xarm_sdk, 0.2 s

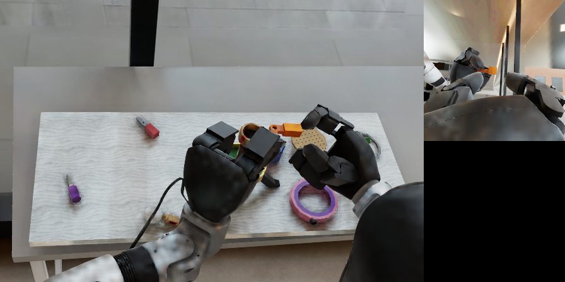R 303 -38 233, -4 83 56, 100 0 7, 30, tips -21 80 124, -19 118 116, -53 60 56. L 278 15 253, 71 -71 1, -8 -7 99, 5, tips 0 77 124, -1 88 127, 42 40 58. Camera -135 202 780, 61 -16 -78, -8 -99 14
right.set_servo_cartesian([302.6, -37.7, 232.6, 6.8, -55.9, -95.7])
right.set_gripper_position(272)
right.move_thumb(-20.5, 80.1, 123.9)
right.move_index(-19.2, 118.0, 116.1)
right.move_middle(-53.4, 59.9, 56.5)
left.set_servo_cartesian([277.6, 14.7, 252.6, 89.4, -6.0, 45.2])
left.set_gripper_position(44)
left.move_thumb(0.3, 76.6, 124.3)
left.move_index(-0.9, 87.9, 127.0)
left.move_middle(42.3, 40.4, 58.4)

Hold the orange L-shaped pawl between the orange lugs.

right.set_servo_cartesian([298.3, -32.8, 234.4, 7.6, -55.5, -95.1])
right.set_gripper_position(242)
right.move_thumb(-20.6, 79.8, 124.0)
right.move_index(-19.3, 118.2, 116.2)
right.move_middle(-53.3, 59.9, 56.4)
left.set_servo_cartesian([277.7, 14.6, 252.5, 89.5, -5.9, 45.2])
left.set_gripper_position(0)
left.move_thumb(0.3, 76.5, 124.3)
left.move_index(-0.8, 88.2, 127.1)
